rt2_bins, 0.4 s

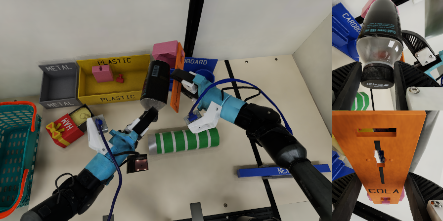R 411 -121 235, 73 62 -30, 6 37 93, 56. L 324 -28 226, 72 -68 -11, -21 -37 91, 39. Camera 114 -36 706, 41 -7 -91, -13 -99 2

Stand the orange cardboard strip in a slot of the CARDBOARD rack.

0 128 128 128 128 128 127 210 128 128 128 128 128 128 255
